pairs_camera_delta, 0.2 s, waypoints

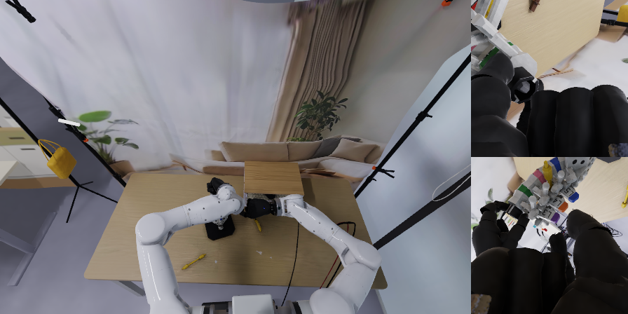R 47 269 1051, -56 56 61, 82 44 36, 17, tips 5 -132 204, 13 -151 195, -20 -127 106, -7 -125 94, 13 -116 90. L -112 192 1113, -26 65 71, -35 -75 56, 32, tips -19 132 207, -1 170 202, -19 130 105, -5 128 94, 12 123 87. Camera 1270, 1 -67 -74

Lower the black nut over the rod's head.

R: position x=+0 y=+0 z=+0 rotation rx=+0.2 ry=+0.4 rz=-0.1 grip=+2 thumb thumb_x=+1 thumb_y=-1 thumb_z=+0 index index_x=+0 index_y=+1 index_z=-1 | L: position x=+1 y=-4 z=-1 rotation rx=+0.5 ry=+0.1 rz=-0.1 grip=-6 thumb thumb_x=+2 thumb_y=+2 thumb_z=+0 index index_x=+1 index_y=-2 index_z=-1
